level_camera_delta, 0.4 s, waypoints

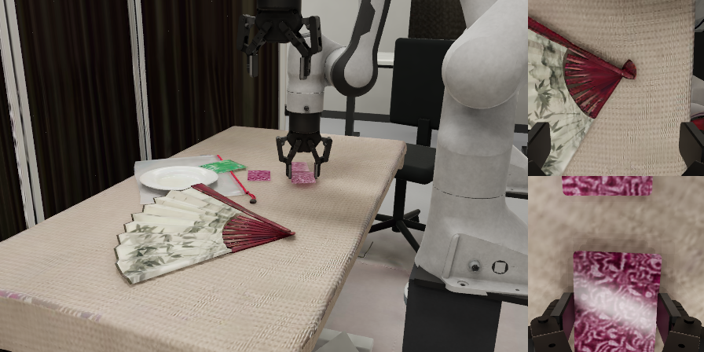R 98 399 1269, 0 100 0, 100 0 0, 54. L 25 118 942, 0 100 0, 93 0 -38, 85. Camera 422, 0 31 95, 100 0 0

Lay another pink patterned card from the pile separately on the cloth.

R497501500500500500490
